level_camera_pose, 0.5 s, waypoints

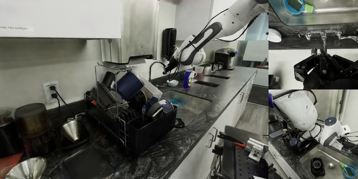R 239 231 1019, -40 75 53, -79 1 -61, 0. Camera 442, 0 34 94, 100 1 0
R560558505460575553421501439000

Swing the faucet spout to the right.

R561558511459574554420500440000
